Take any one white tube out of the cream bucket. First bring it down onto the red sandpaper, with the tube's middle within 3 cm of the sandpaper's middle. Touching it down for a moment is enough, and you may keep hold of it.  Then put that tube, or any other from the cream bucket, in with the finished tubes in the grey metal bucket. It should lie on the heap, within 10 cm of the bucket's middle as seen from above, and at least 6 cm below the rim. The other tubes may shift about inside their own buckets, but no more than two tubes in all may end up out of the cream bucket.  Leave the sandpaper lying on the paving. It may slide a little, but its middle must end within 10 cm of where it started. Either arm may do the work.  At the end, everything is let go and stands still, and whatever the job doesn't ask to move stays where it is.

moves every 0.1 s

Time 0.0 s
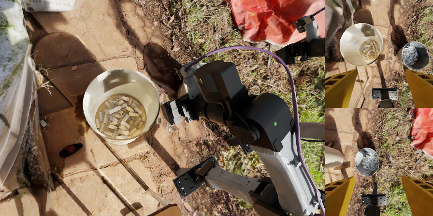C569 R642619348478588543589499546093 L543619296475588540587502549093

L495508502500496499460
L490515503501491497460
L483526506501485496460
L477531508503480495476
L471533509504476495485
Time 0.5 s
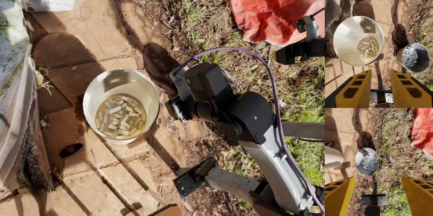C569 R642619348478588543589499546093 L541628297477590537581497558031

L467533510504473495500
L471524510504478497500
L471525510504477498500
L471527509504476497500
L475523506503479498500
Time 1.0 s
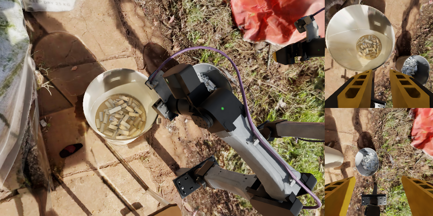C569 R642619348478588543589499546093 L533640300474591532564491577030

L472527506503478497500
L471529507503476497500
L474525505503479497500
L474528505503478496500
L472530505503476496500
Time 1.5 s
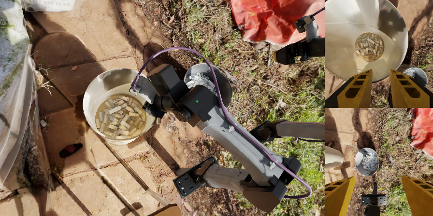C569 R642619348478588543589499546093 L525651303473592528544486589030

L476525504503479497500
L475530504502478497500
L474532504502477496500
L476527503502480497500
L476532502501478496500
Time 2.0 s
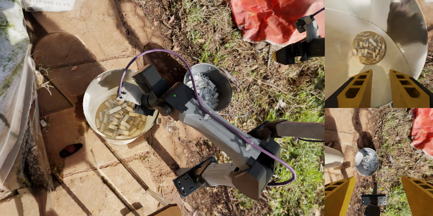C569 R642619348478588543589499546093 L517663306474594523521482596030

L476533502502476496500
L479528502501479497500
L479533500501478496500
L478535500502476496500
L481529499501479497500
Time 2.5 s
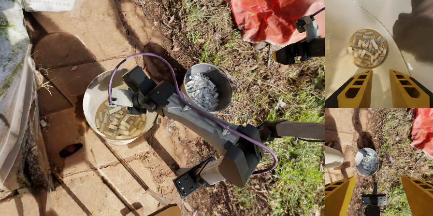C569 R642619348478588543589499546093 L511675308475595519497480598030

L482534498501478497500
L483537498501476497500
L485533497501479498500
L487538495501479497500
L487537494501480497500
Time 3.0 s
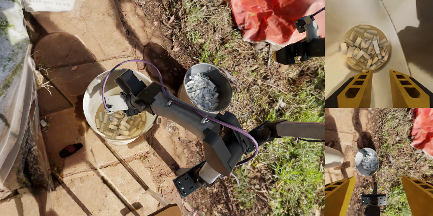C569 R642619348478588543589499546093 L507687309476596516475478594030

L487536495501480497500
L489530494500484498500
L491525494499487498500
L492521495499490499500
L492521494498492499500
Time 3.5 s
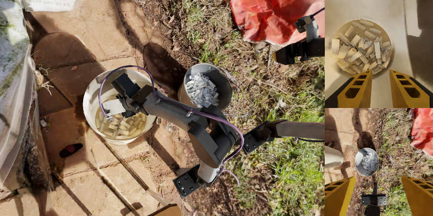C569 R642619348478588543589499546093 L505697309477596515461477589030

L492520494498493500500
L492517494498494500500
L493515494498494500500
L494515493497494500500
L494516493497495499500
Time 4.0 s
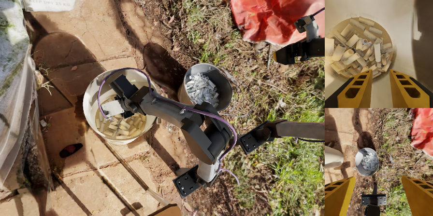C569 R642619348478588543589499546093 L503701310477596514458477588030

L494515493497495499500
L495511493497496500500
L494507494498496500500
L494504494498496501500
L495505493498496500500
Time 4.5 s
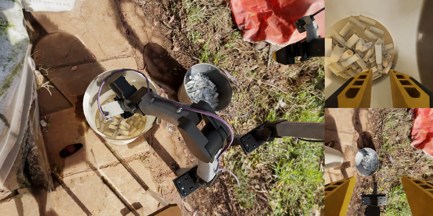C569 R642619348478588543589499546093 L503703310477596514457477587030

L495505493497497500500
L496505493497497500500
L496505493497497500500
L496505493497497500500
L496505493497497500500
L496505493497497500500
L497505494497497500500
L497503496
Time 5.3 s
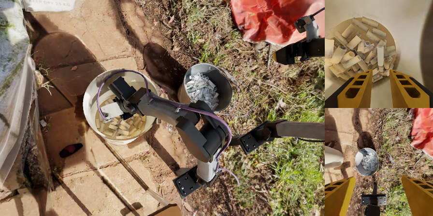C569 R642619348478588543589499546093 L502705308477597512455479587030

L498500498
L498498500
L498498500
L499498500
L499498500
L499498500
L499498500
L499498500
L499498500
L499498500
hold
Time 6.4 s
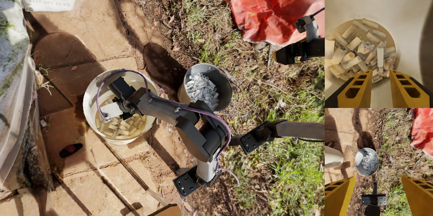C569 R642619348478588543589499546093 L502704308476596511454479586030

hold
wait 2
L498510500
L495519501500499500500
L494521501
L494521503
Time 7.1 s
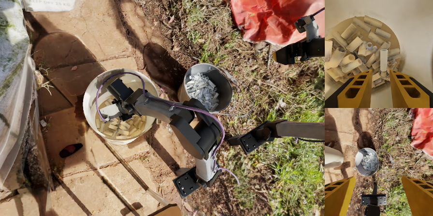C569 R642619348478588543589499546093 L502710307479597509453482586030

L491514506502499503500
L489510508502500504500
L490507508503500504500
L491506507503500503500
L492507506502500503500
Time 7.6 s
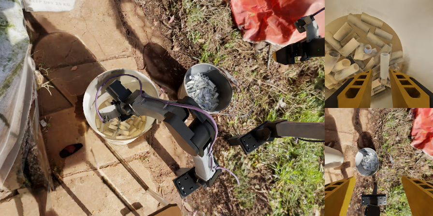C569 R642619348478588543589499546093 L500714308478597509453482586030

L492508506502500503500
L493507505502500502500
L494506505502500502500
L495506505
L495504505502501502500
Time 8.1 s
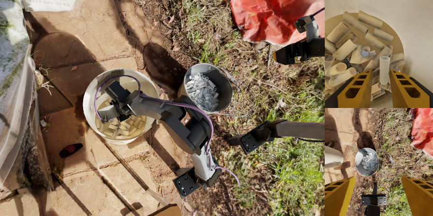C569 R642619348478588543589499546093 L499717308478597508452482586030

L496503505502501502500
L496501505502501502495
L496501504502501502495
L496501504502501502495
L496501504502501502495
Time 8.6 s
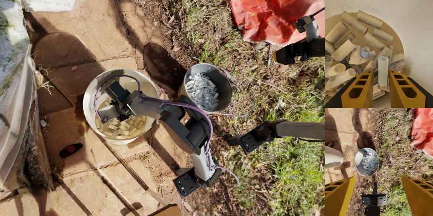C569 R642619348478588543589499546093 L499717308477597509452481586023

L496501504502501502495
L497501504502501502495
L497501504502501502495
L497501504501501502495
L498501503501501501495
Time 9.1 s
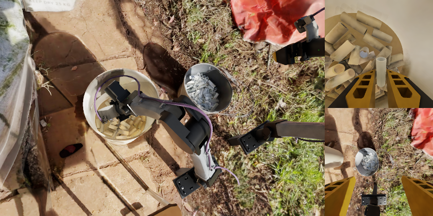C569 R642619348478588543589499546093 L499717308477597509452481586016

L498501503501501501495
L498501503501501501495
L498502503501501501508
L498502503
L498501503
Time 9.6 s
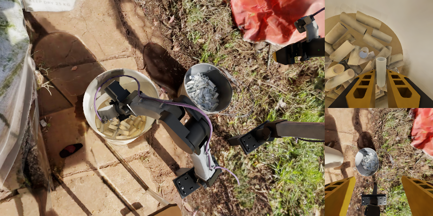C569 R642619348478588543589499546093 L499717309477597509452481586016

L498501503
L499501503
L499501502
L498501502
L499501502
L499501503
L498501503
L498501502
L499501502
L499501502
L499501502
L499501502
L499501502
L499501502
L500502502
L500502501
L501502500
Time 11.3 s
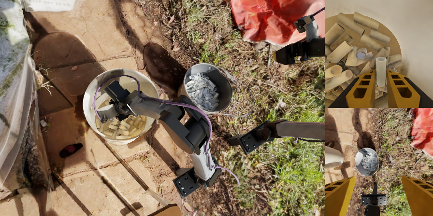C569 R642619348478588543589499546093 L498717309476597510453479586016

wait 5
L503492499
L505482498500501500500
L508466497500503501500
L510451495500504502500
L511430494499507504500
L511417493498509506500
L508415487496512506500
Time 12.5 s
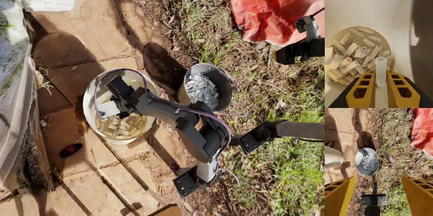C569 R642619348478588543589499546093 L498699309471595513459476588016

L506418481493514505500
L497422475492515503500
L488422470492516503500
L480424463493516503500
L479427461494517502500
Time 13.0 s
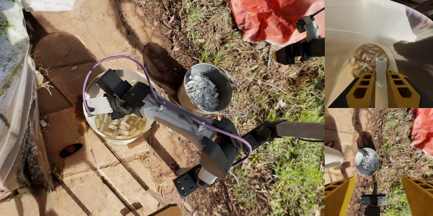C569 R642619348478588543589499546093 L490673300467594510474480594016

L477434460495519500500
L476440462496521499500
L478458466496521498500
L481480471495520496500
L485498476495520493500
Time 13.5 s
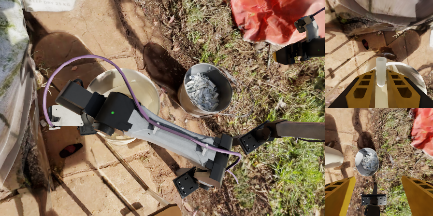C569 R642619348478588543589499546093 L473653284462592511490484598016

L494503487497516493500
L492505488498515495500
L488508488499515497500
L479511485500516499500
L485510488501513499500
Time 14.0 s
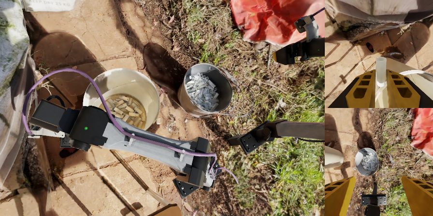C569 R642619348478588543589499546093 L465659275468594511504490599016

L487516491501512500500
L487519496501513501500
L481525497502514503500
L484524498502511502500
L485529497502511502500
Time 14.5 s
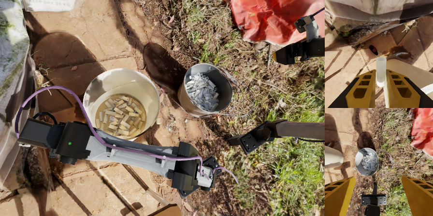C569 R642619348478588543589499546093 L459668269469594511515493599016

L486531499502511503500
L484537500502512503500
L487530502502510503500
L488532502502510503500
L489533503502510504500
